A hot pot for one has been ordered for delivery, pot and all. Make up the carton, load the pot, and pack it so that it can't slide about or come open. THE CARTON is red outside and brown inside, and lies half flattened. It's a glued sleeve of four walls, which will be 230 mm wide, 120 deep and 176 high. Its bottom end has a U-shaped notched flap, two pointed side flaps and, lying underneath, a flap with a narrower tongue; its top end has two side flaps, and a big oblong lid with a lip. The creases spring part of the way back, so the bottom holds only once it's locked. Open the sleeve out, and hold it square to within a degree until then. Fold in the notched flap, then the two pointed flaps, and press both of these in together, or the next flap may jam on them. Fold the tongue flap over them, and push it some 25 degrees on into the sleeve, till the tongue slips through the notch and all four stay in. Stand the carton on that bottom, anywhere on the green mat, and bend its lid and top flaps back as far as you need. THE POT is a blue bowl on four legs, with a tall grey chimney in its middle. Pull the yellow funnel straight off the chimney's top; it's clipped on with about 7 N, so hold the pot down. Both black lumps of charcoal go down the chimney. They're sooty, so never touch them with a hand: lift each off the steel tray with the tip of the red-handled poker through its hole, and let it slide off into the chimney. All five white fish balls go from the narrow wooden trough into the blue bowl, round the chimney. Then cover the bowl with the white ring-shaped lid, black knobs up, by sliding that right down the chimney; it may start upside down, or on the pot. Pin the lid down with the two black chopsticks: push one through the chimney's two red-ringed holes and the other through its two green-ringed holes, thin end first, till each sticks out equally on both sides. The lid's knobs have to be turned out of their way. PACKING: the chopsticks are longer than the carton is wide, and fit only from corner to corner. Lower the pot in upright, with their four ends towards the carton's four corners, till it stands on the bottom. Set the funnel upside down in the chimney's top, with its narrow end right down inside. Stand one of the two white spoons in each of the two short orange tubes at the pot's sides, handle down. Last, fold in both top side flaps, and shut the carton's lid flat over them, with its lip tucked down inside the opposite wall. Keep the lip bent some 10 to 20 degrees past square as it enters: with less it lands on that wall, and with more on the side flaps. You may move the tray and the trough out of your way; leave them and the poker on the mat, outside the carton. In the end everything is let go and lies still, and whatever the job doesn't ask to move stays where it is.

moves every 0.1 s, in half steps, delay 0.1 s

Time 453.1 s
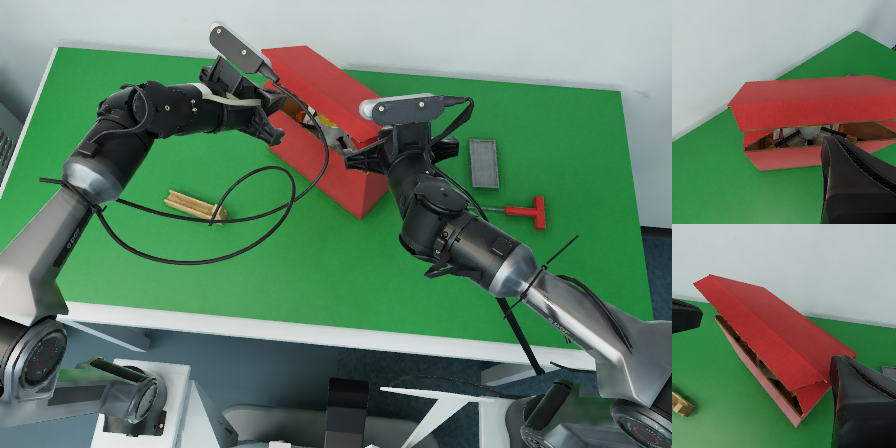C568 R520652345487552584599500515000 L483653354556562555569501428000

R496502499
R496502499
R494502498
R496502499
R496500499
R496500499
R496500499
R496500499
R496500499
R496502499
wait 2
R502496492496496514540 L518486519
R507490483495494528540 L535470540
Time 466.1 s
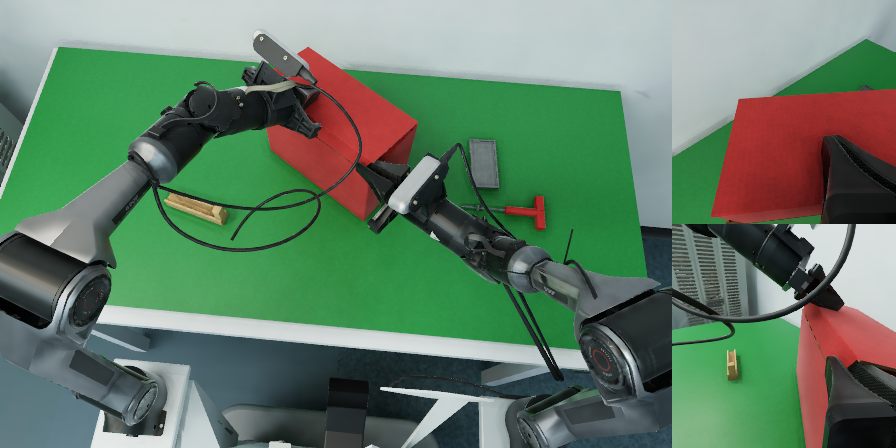C568 R512670339424508565565492576008 L495666367558556559570502429000

R528502481493502504500 L491556494487502509500
R528502479493502504500 L491554496489502510500
R525502482493502504500 L489554495488500507500
R523502483493502504500 L489552495490502508500
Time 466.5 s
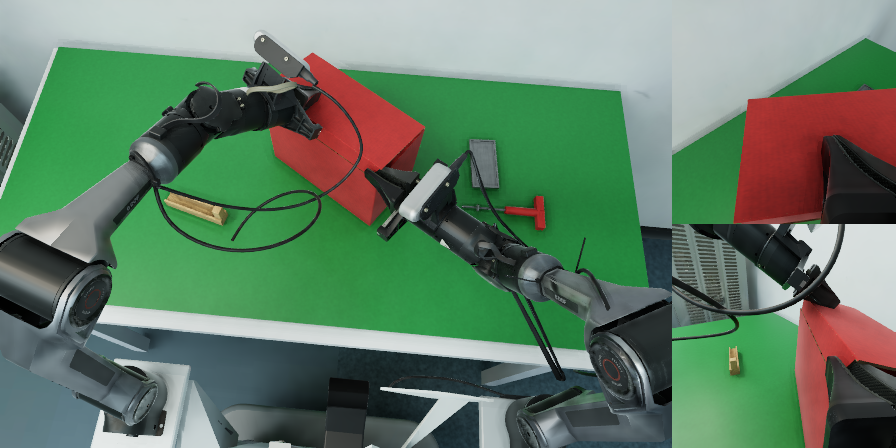C568 R515670336425508565565492576007 L495667367558556559570502429000

R523500485493500504500 L489552495490502508500
R523502485492500506500 L489552495489502510500
R523502485492502506500 L488552497489500510500
R520500487492502508500 L488550497490500508500
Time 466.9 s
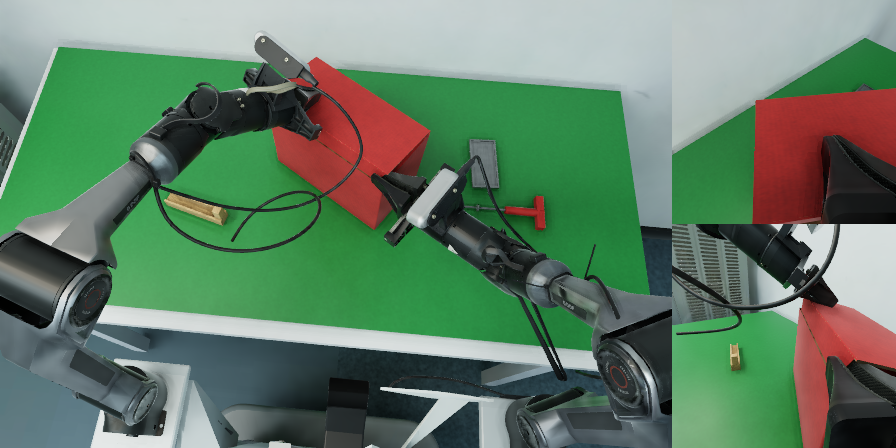C568 R518670334424508565564491576007 L495667366559556559570502428000

R515502490490502506500 L488550497490500508500
R512502495490502506500 L488550497489502510500
R509500496492502506500 L488550497490502508500
R509500496492502506500 L488550497490502508500
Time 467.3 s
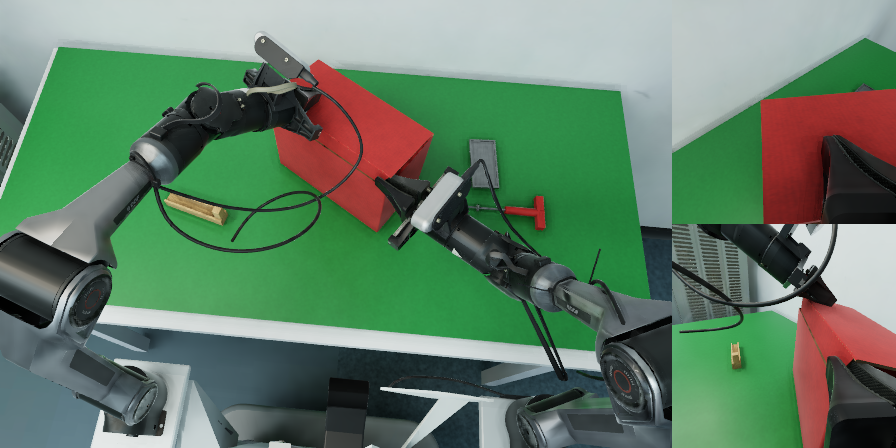C568 R519670333424508565564491576006 L495667366558556558570501429000

R509500496492502506500 L488548499490500508500
R509500496492502506500 L488550499490500508500
R509500498492502506500 L488550499490500508500
R509500498492502506500 L488548497490500508500
R524494486490502506500 L486566492490500508500
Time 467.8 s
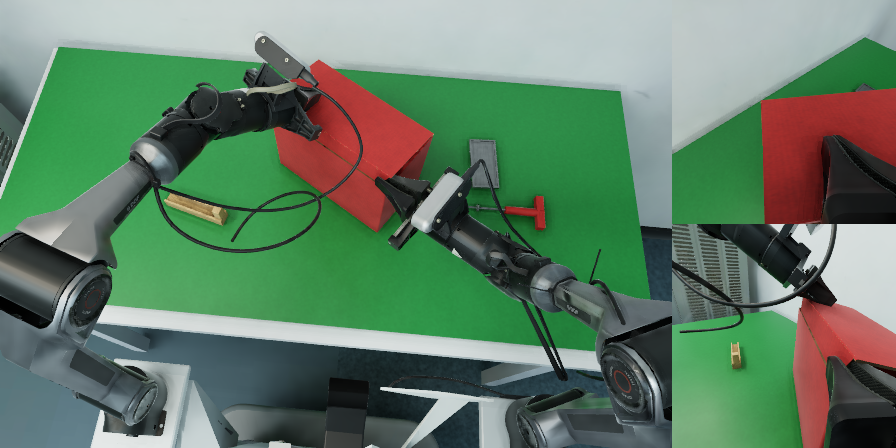C568 R519670333424508565564491576006 L495667366558556558570502428000

R538486473490502506500 L480582489490500508500
R550468461490502508524 L479592486490500508500
R552444458494502509524 L475598485489500510500
R536438474496502514513 L479590486487500509500
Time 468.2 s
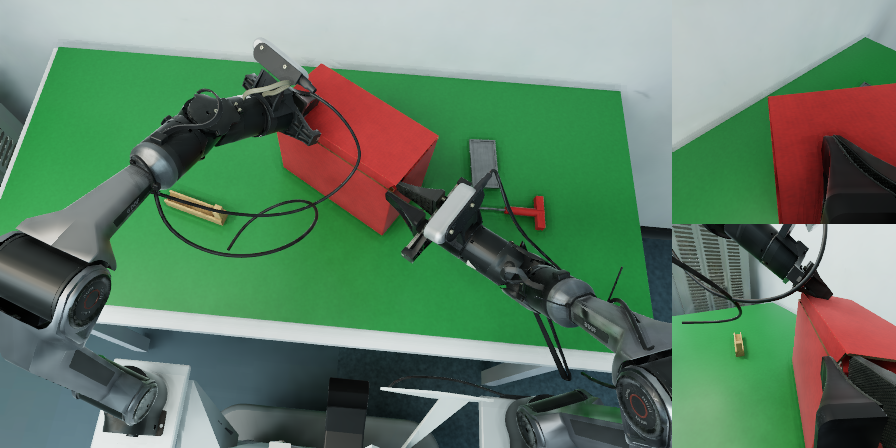C568 R524669328425512565564489576022 L494671366559556559570502429000

R532434480492502514500 L487570488490502508500
R533442476487502511500 L489566489487502509500
R533448478485502509500 L489566489487500509500
R521468489485502509500 L490536491487500509500
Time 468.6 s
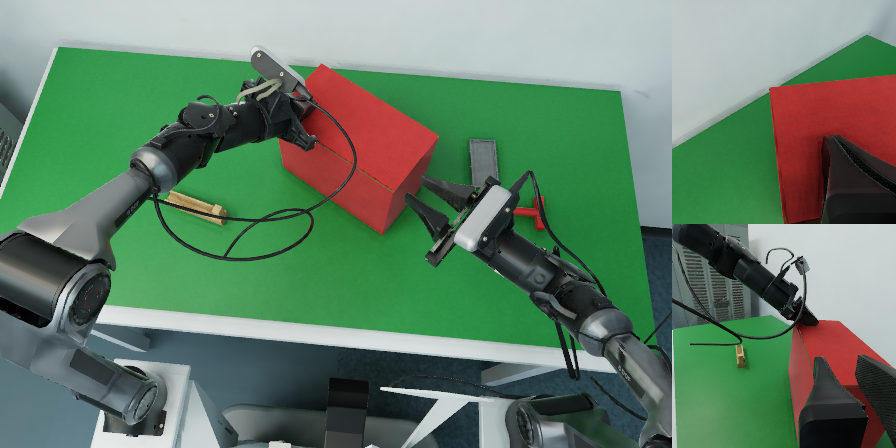C568 R529659323424507565564488576028 L494672366559554559570503428000

R512484501485502509500 L491506494487500509500
R509492506488504507500 L491504494487500509500
R506492508490504508500 L497478497490502508500
R506492510489504510500 L502450501495502505500
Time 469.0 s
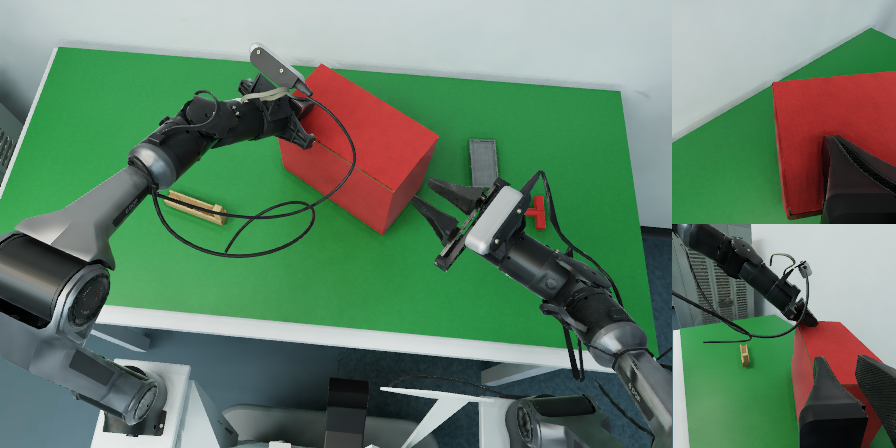C568 R531656321423508564563489577028 L492672365557559558570502429000

R506492510489504510500 L503444503
R506492510489504510500 L503420505500498500530
R504492509489504510500 L501402502502498499530
R504492509489504510500 L499406502505498497521
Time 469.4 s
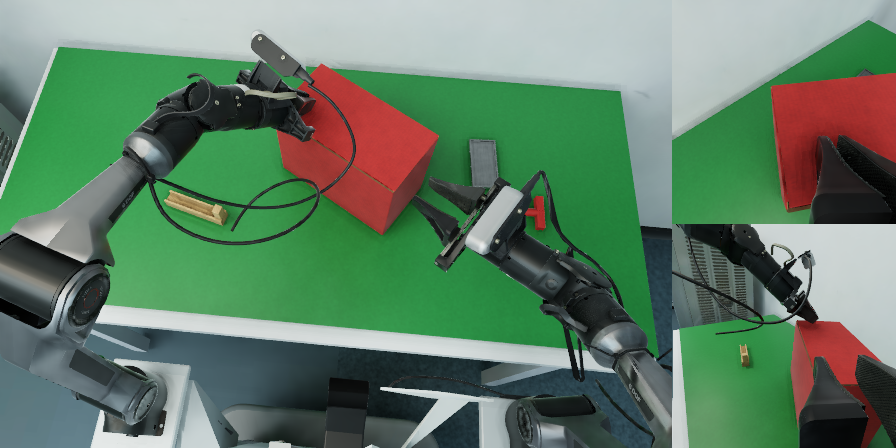C568 R531656321424508564563489577028 L492667365555564554569500428018

R504492509489504510500 L487406488507500498500
R504492509489504510500 L477412477
R504492509489504510500 L472414472
R504494507492504508500 L480430480505498497500
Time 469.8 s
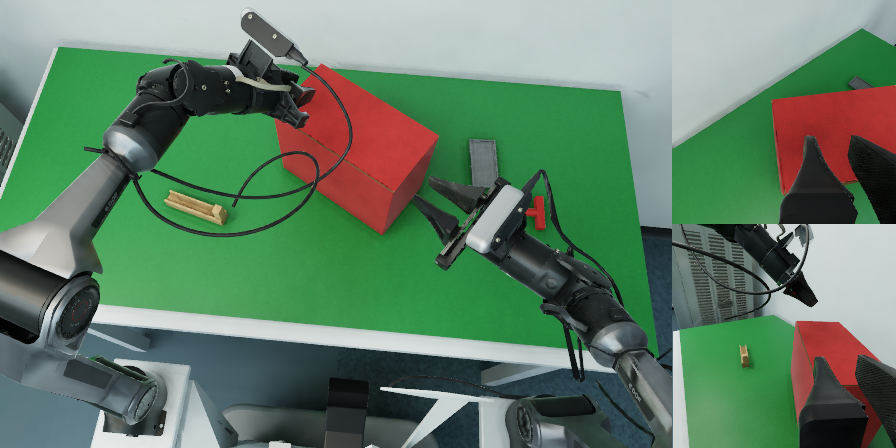C568 R532655321424508564564490577028 L490656362555564553569500428030

R503496505492502506500 L482438483505498497500
L483442485505498497500
L483442485507500498500
L487444488507498498500
